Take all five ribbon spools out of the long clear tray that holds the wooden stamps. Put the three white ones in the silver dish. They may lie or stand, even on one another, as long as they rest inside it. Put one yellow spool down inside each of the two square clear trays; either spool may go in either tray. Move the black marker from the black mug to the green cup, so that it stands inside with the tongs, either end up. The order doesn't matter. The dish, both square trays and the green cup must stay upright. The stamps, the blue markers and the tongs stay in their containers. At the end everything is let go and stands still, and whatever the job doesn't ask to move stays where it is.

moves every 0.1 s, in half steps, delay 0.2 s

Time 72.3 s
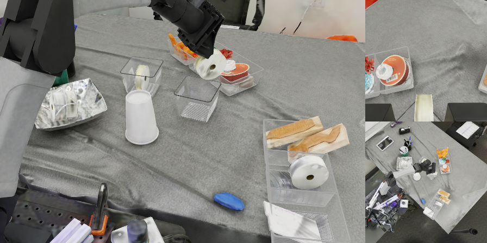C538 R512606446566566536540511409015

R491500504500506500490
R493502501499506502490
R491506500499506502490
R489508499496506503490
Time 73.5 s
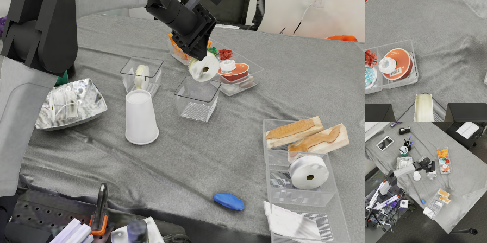C538 R510607447566566534538510408015

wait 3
R499508502
R497518505497498501490
R496544507494498504490
R494568508490498506490
R492582507487498509490
R491582509487498509490
R490568506490498506490
R490550506493498505490
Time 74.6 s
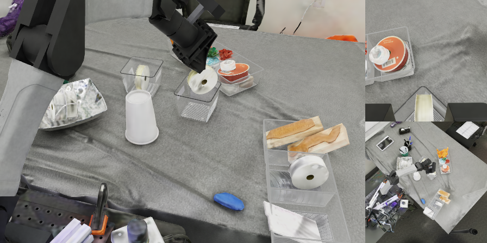C538 R509620447563572529538505408015

R493532505496498503490
R493528505496498503490
R493528505
R493526505496498503490
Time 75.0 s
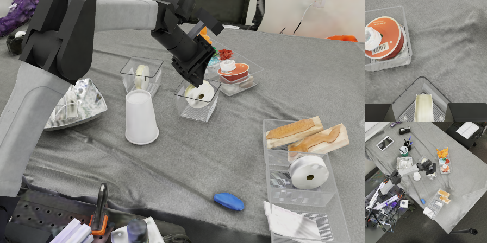C538 R508627447560575526538502408015

R495516506
R495508506
R496498507
R498494508
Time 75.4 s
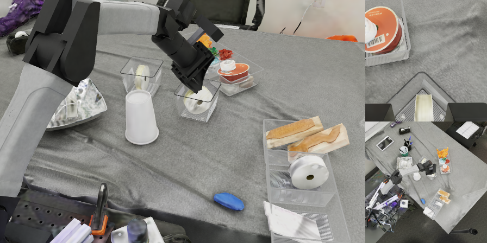C538 R508631447559577525538500408015

R498494508
R498494508
R497494505
R498498504
hold
